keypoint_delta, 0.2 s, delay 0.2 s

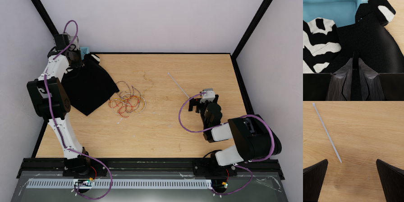R 263 779 465, -5 20 98, 99 -10 7, 89. L -407 722 665, -6 71 70, 100 0 9, 10. Camera 849, 0 86 50, 100 0 0

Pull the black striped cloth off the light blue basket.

R500500500 L501422473484490508505490510
